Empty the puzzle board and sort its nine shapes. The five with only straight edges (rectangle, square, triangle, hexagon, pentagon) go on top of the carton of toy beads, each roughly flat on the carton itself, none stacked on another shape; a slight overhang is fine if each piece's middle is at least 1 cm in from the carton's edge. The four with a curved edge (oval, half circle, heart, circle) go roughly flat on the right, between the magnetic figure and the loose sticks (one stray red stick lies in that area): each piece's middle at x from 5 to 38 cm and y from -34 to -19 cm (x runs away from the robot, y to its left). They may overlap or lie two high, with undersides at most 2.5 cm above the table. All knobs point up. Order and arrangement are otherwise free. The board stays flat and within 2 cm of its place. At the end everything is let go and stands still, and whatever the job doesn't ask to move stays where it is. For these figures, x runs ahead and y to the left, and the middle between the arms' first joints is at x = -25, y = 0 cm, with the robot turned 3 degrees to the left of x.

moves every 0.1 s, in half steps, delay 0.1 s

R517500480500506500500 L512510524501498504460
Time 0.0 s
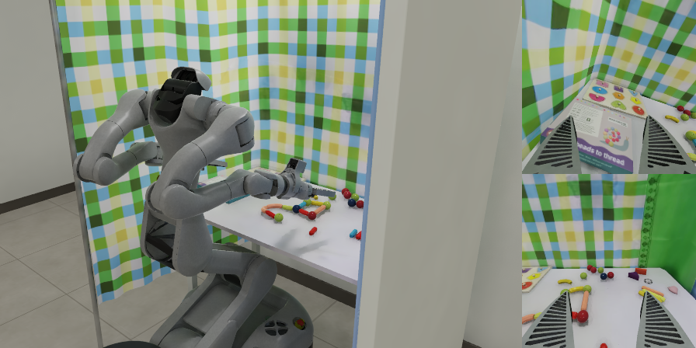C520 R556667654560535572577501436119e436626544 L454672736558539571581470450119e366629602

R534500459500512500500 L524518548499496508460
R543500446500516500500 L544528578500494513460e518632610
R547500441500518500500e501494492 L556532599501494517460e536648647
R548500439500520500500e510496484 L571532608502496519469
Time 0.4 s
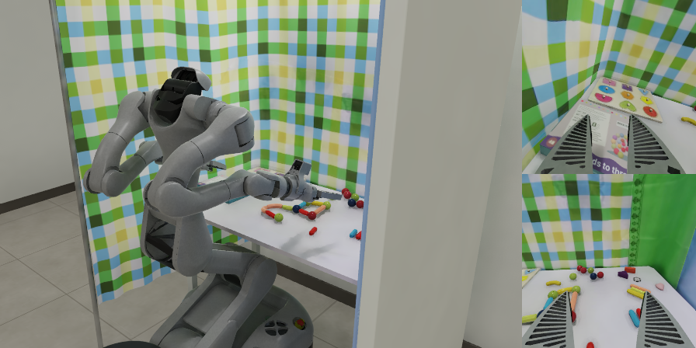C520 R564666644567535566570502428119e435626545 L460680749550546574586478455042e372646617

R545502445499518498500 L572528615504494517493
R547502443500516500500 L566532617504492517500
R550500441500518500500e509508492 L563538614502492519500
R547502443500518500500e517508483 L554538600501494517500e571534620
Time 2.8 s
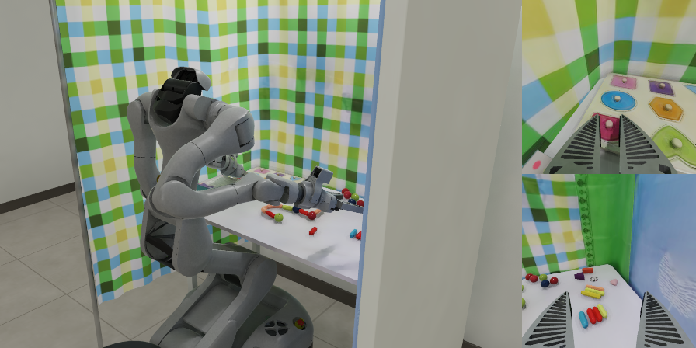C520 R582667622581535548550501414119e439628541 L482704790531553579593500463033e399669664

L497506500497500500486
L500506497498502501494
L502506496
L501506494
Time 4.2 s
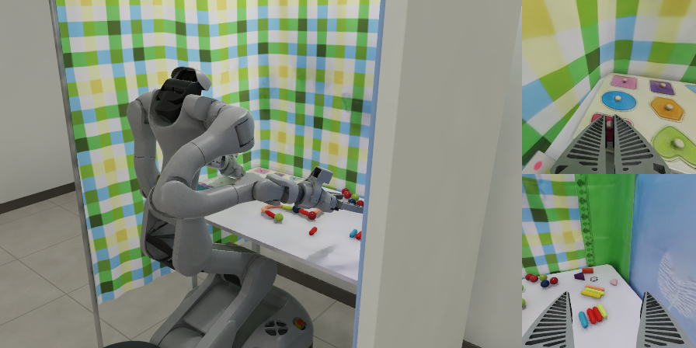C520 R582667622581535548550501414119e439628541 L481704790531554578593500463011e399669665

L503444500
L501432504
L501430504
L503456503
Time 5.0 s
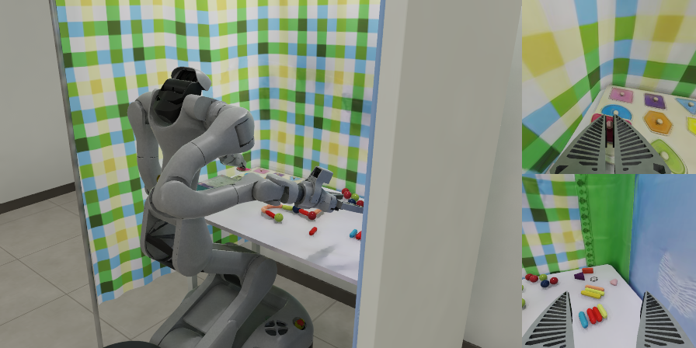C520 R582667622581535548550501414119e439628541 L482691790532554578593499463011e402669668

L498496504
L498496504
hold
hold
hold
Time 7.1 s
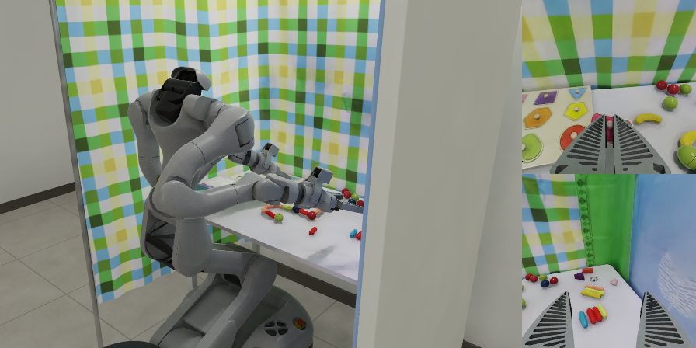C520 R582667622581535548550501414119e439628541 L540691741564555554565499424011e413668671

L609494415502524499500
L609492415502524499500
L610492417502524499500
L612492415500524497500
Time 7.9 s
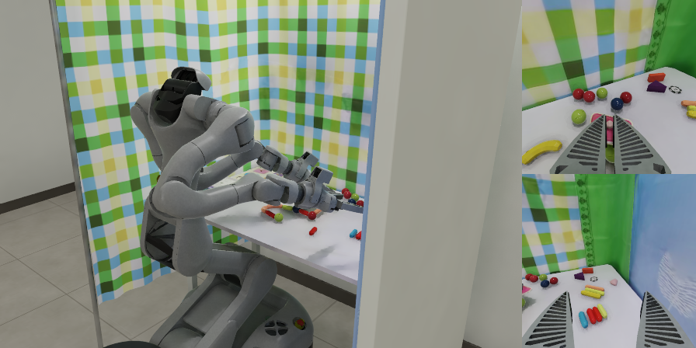C520 R582667622581535548550501414119e439628541 L583692704579555529535500406011e436659680

L614488409500526497500
L606496415499524498500
L598502424500522497500
L569526443500520497500e549452527
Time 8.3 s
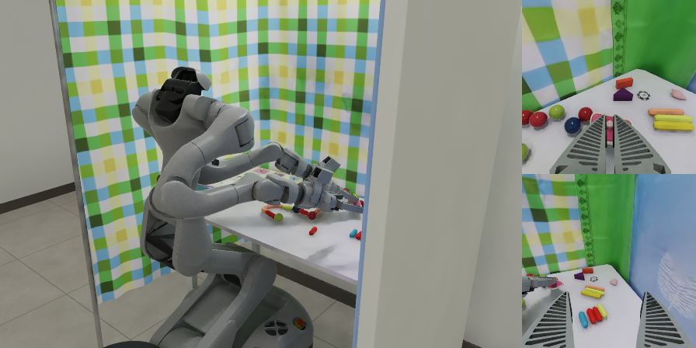C520 R582667622581535548550501414119e439628541 L604693687582554515519499402011e449651684

L543548464502516499500e530462530
L518552500503506500500
L507542502
L503526495
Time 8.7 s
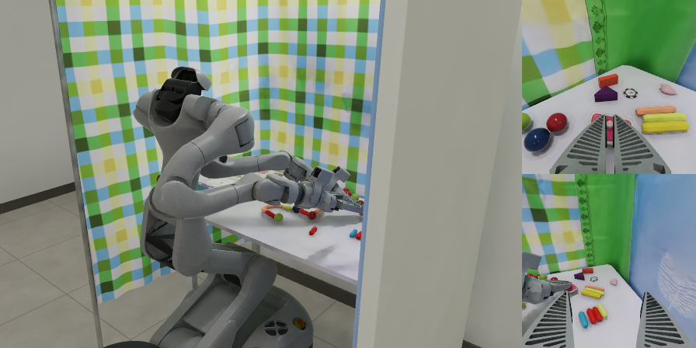C520 R582667622581535548550501414119e439628541 L609703684583554510513500401011e455645687

L502512493
L504502492499502498524e503492513
L504500492500502500524e504490515
L502498509503500500514
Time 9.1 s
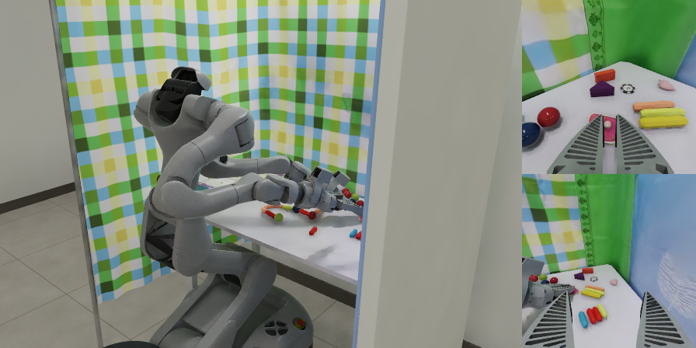C520 R582667622581535548550501414119e439628541 L609705682583554509512499401032e455644687

hold
hold
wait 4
L500476500
L500454500
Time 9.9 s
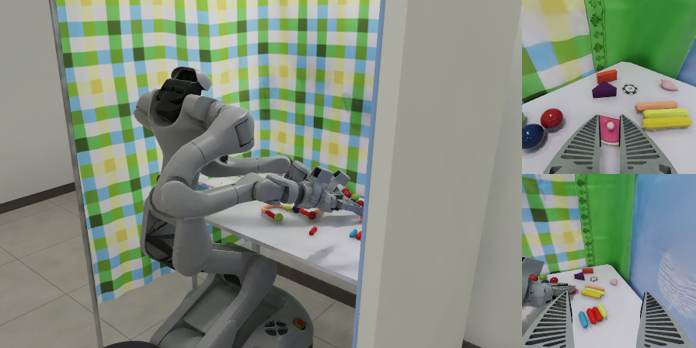C520 R582667622581535548550501414119e439628541 L610703682584554509512499401033e455644688

L472440529500490500500
L447436555500480500500
L418468573500478500500
L400498583500478503500e424550508
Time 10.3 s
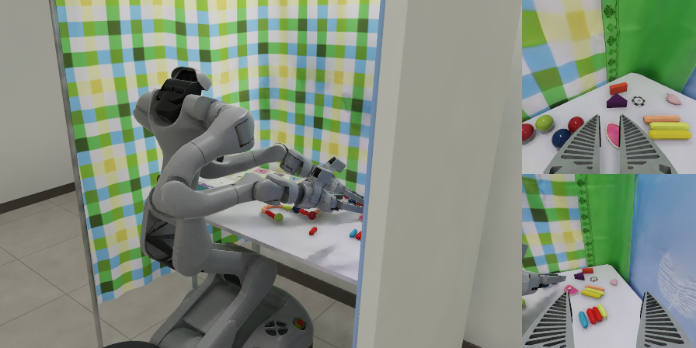C520 R582667622581535548550501414119e439628541 L602690692583552519522499403033e448649689

L390516593500476503500
L393512596500476503500
L393516591500476503500
L394514588500476503500
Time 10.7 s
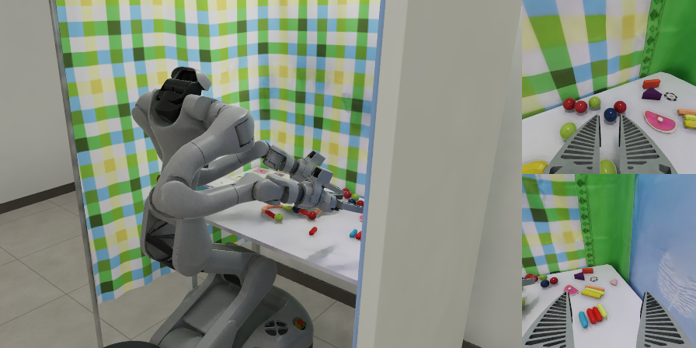C520 R582667622581535548550501414119e439628541 L581690713578553533539499408033e433658690

L394514588500476503500
L395512589500476503500
L395512589500476503500
L395512589500476503500
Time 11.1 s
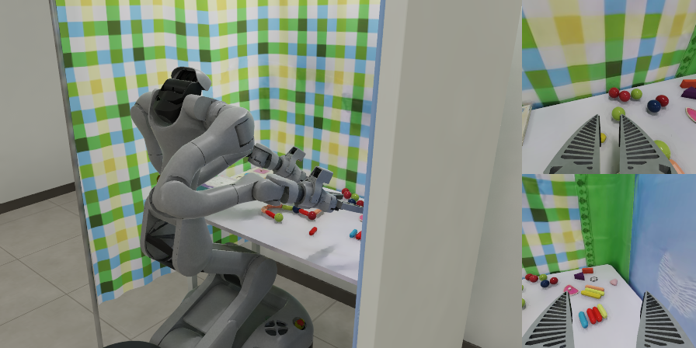C520 R582667622581535548550501414119e439628541 L561690733571553546555499417033e420663687

L395510587500478503500
L395510587500478503500
L396510588500476503500e457510479
L396510588498476501500e462510479
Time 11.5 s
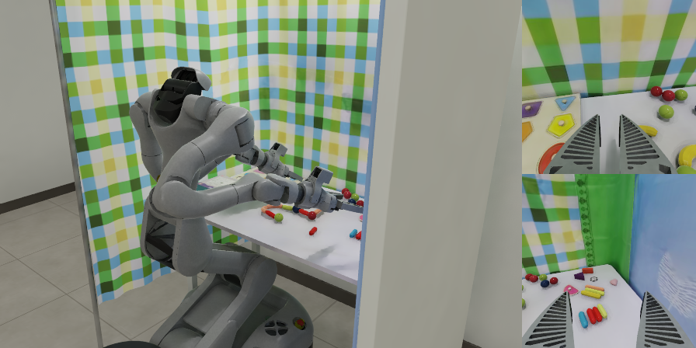C520 R582667622581535548550501414119e439628541 L540691752562553558569499427033e410665685

L398508587498476501500
L398508587500476503500
L396508588500476503500
L398508587500478503500
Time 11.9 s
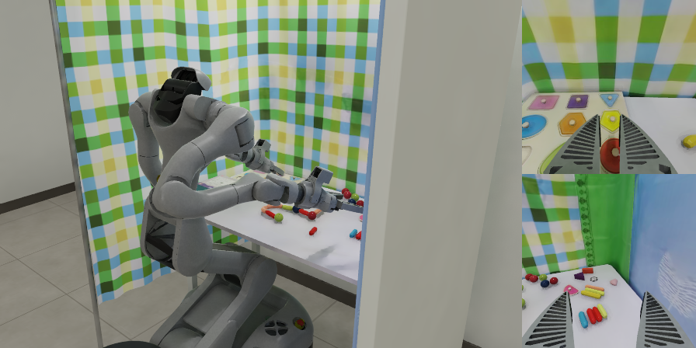C520 R582667622581535548550501414119e439628541 L519691772551553568580499441033e403666683

L399510588500478503500
L399514588498476501500
L412520578498478501500
L422520569498480501500
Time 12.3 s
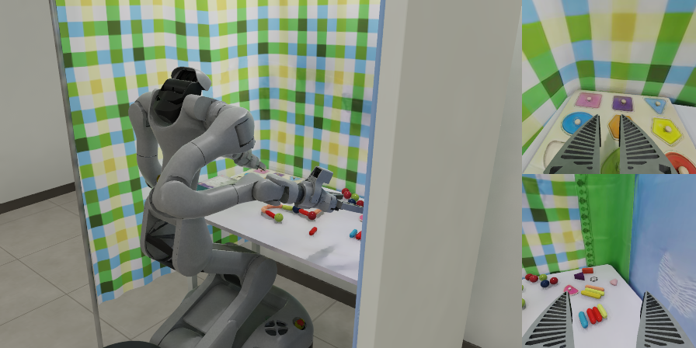C520 R582667622581535548550501414119e439628541 L500693790539554575589499455033e399665683

L439518555500486500500
L456512541500490500500
L477508522
L491502508
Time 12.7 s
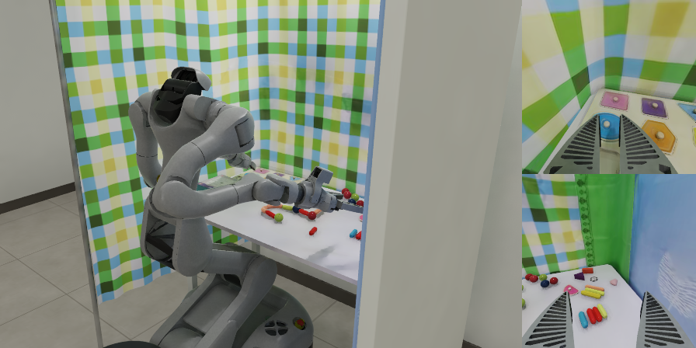C520 R582667622581535548550501414119e439628541 L490696798533554577592499461033e398665684

L497498503
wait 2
L503518516
L507538528
L503540523
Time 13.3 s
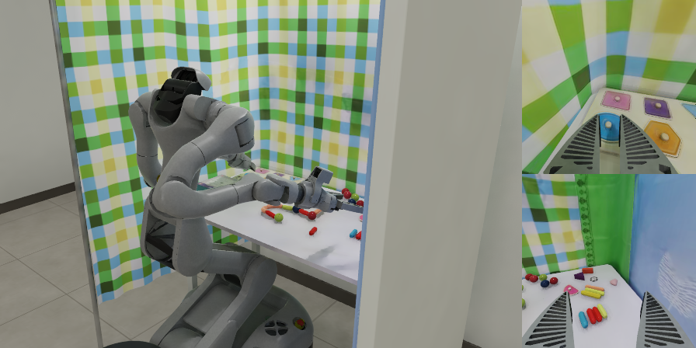C520 R582667622581535548550501414119e439628541 L491700801533554577592499461033e398665685

L500530513
L499518506
L497510503
L497506500501500502486
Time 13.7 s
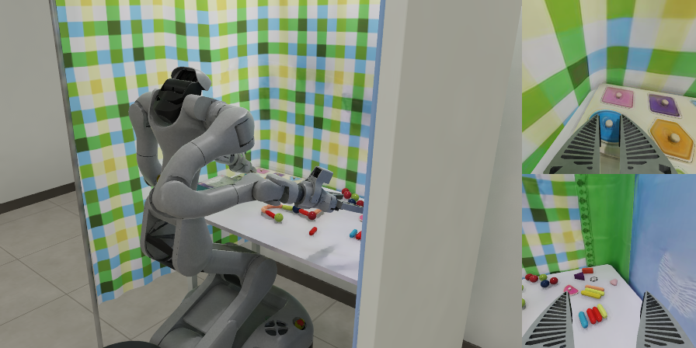C520 R582667622581535548550501414119e439628541 L492704803533554577592499462033e397664686

L497506500501500502486
L497506500501500502494
L497504500
L496504498
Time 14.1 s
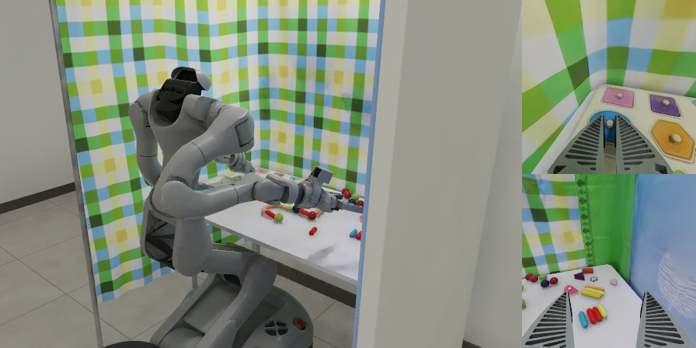C520 R582667622581535548550501414119e439628541 L492704803533553578592499462018e397664686

L496504498
L499504498498500501490
L499504498498500501490
L499504498
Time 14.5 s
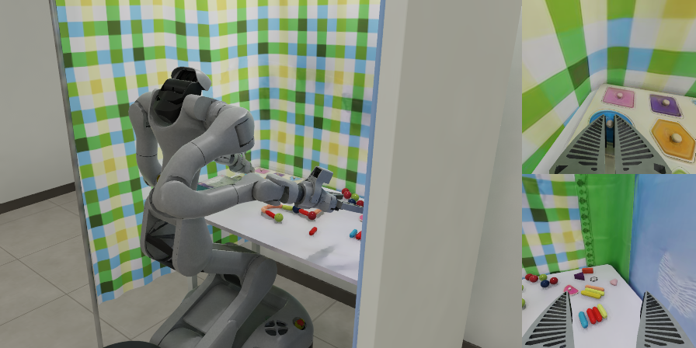C520 R582667622581535548550501414119e439628541 L491704803533553578592499462011e397664686

L499504498
L499504498
hold
L499498498
L500490500
L500466500
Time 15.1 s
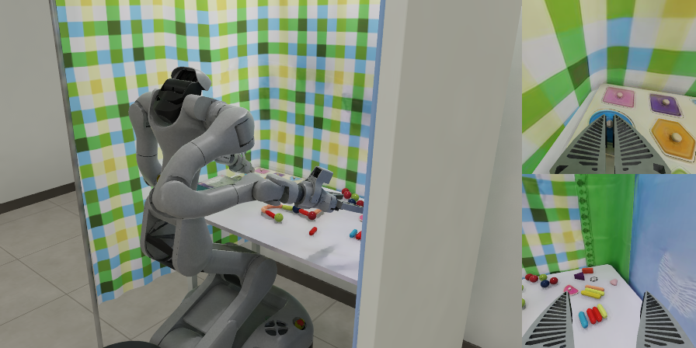C520 R582667622581535548550501414119e439628541 L491704803532554578592500461011e398664687

L503442500
L505430503
L507430502
L506454501
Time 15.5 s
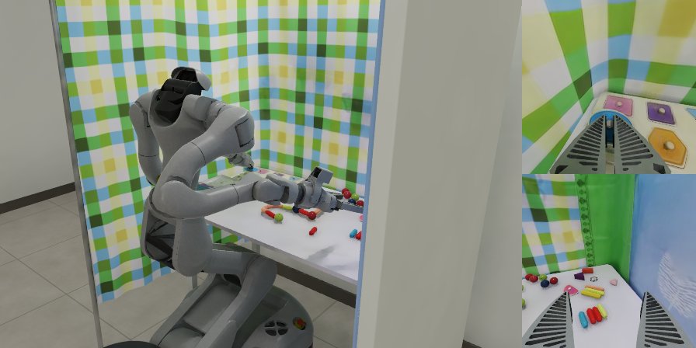C520 R582667622581535548550501414119e439628541 L491693803532555577592500462011e400664688

L506478501
L503492500
L503494500
L504494502
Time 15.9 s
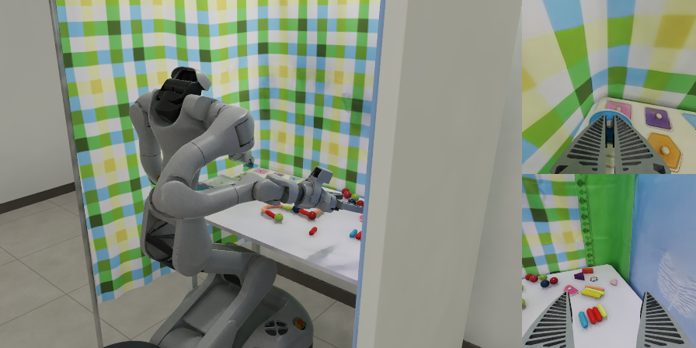C520 R582667622581535548550501414119e439628541 L491691803532554577592500462011e401664688

L504494502
L503494500
hold
hold
hold
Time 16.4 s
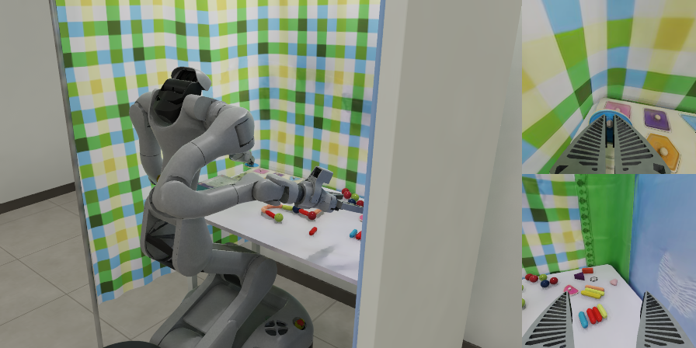C520 R582667622581535548550501414119e439628541 L491690803532554578592500462011e401664688

hold
L519500476502506499500
L537500451502512499500
L559502418500518500500
L574502398500524500500
L580506387498526501500
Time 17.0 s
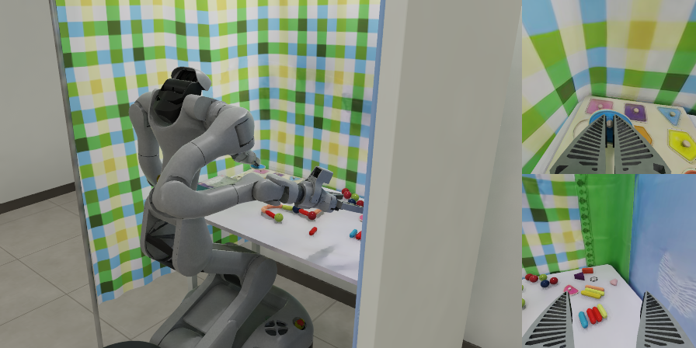C520 R582667622581535548550501414119e439628541 L503689788542553574587499451011e400665685

L579508385498526501500
L579508385498526501500
L578508387500528503500
L579506388501528502500
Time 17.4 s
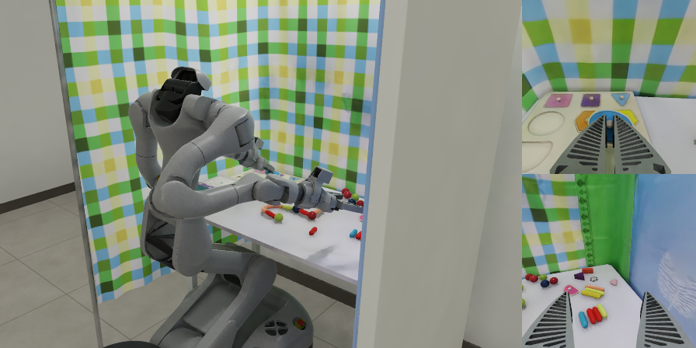C520 R582667622581535548550501414119e439628541 L521689764555554564576499435011e401666682

L577504389501526502500
L575502394501524502500
L578498397500524500500
L580500395500526500500e528496515
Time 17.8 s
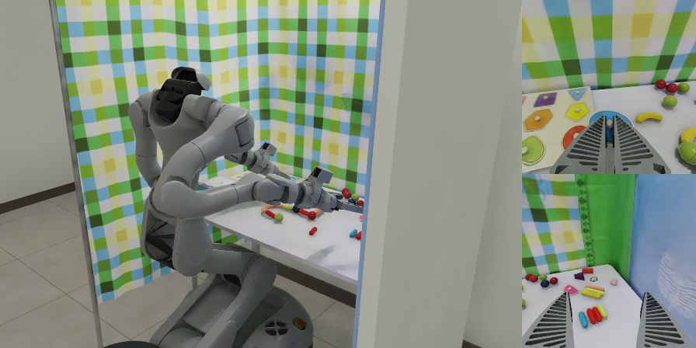C520 R582667622581535548550501414119e439628541 L538690740566554552563499422011e405666682

L581502394501526502500e531494519
L581500397501526502500
L582496396502526499500
L584496391500526497500
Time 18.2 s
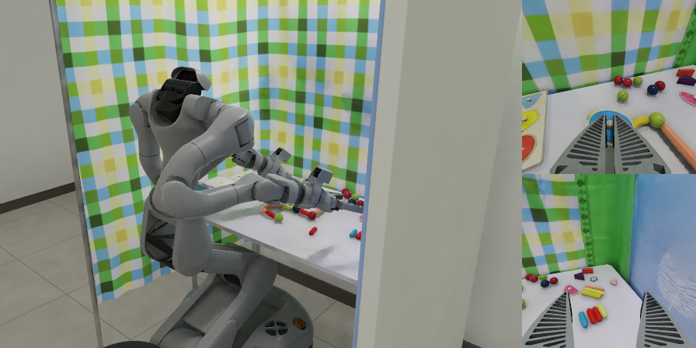C520 R582667622581535548550501414119e439628541 L554691717575554538546499411011e413665685

L584496394502524499500
L585494399502524499500
L586492397502526499500
L586492397502526499500
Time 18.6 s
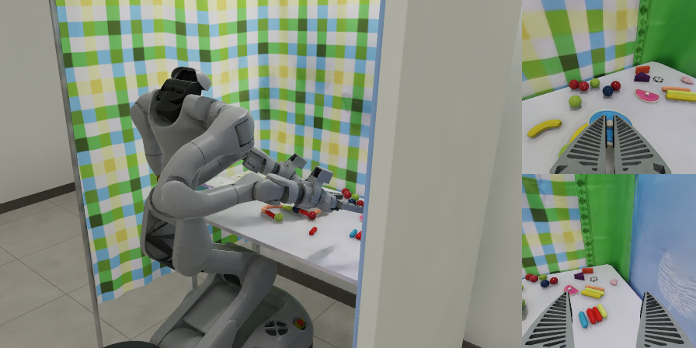C520 R582667622581535548550501414119e439628541 L571691693581554524529499404011e424662686

L588492396502524499500
L582500404502522499500
L575506412500522497500
L554532443502518499500
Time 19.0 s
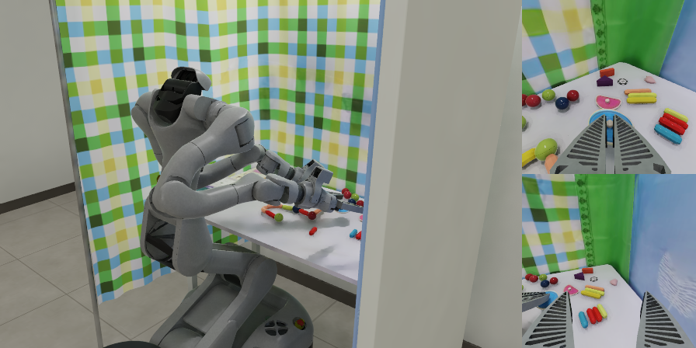C520 R582667622581535548550501414119e439628541 L587693672583554509511499401011e436658687

L534554469502514499500
L515556490502508499500
L504548505
L499530506
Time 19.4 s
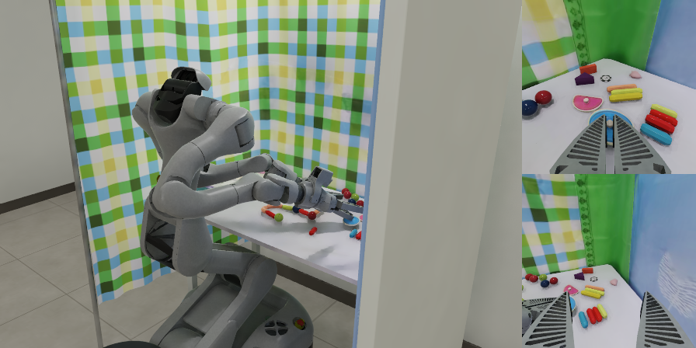C520 R582667622581535548550501414119e439628541 L591702667584554503505499400011e439655689

L498518504
L498510501500500500524
L498508501501500502524
L500506500501500502514
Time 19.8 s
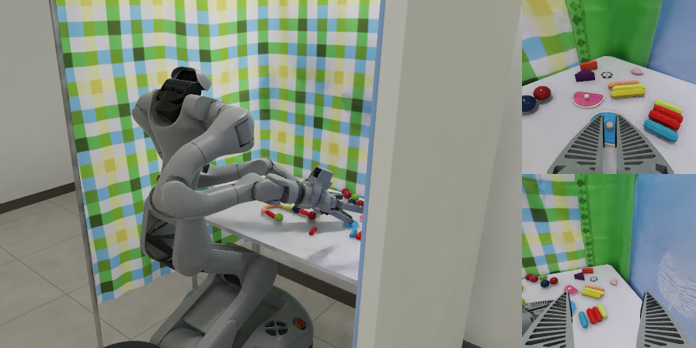C520 R582667622581535548550501414119e439628541 L591704668584554504505499400031e439655689

L499504498
L498504501
L498504501
L498504501
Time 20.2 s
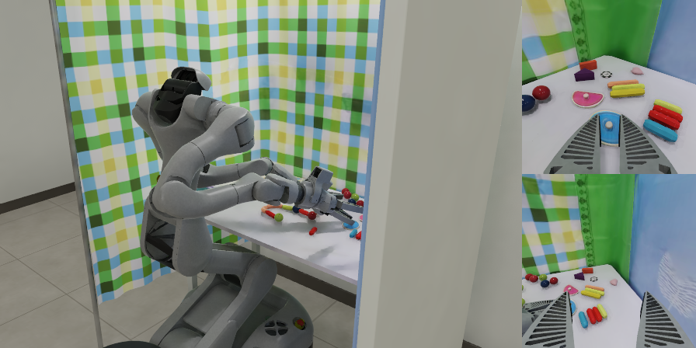C520 R582667622581535548550501414119e439628541 L591704668584554504505499400033e439655689

hold
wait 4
L500478500
L500456500
L478434526500490497500
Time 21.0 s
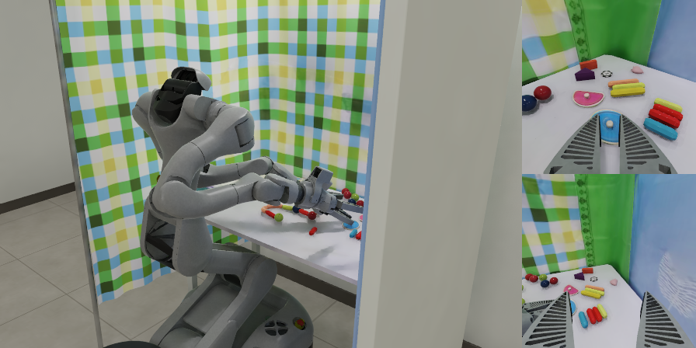C520 R582667622581535548550501414119e439628541 L591701668584555504505500400033e438656688

L454428551499480498500
L426462571497476500500
L411490584497476500500
L403508593498476501500
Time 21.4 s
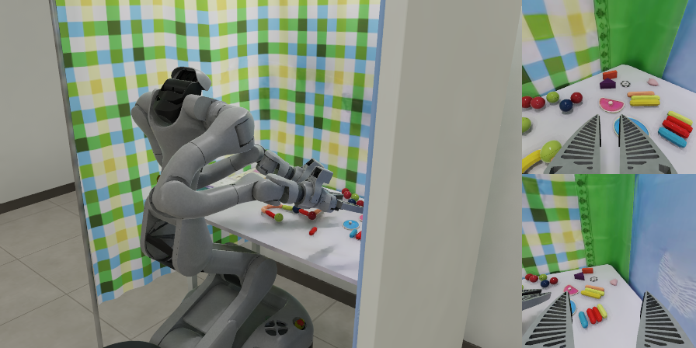C520 R582667622581535548550501414119e439628541 L579691684583553518521500402033e430660686

L403510593498476501500
L403510590498476501500
L403510590498476501500
L405508592498476501500
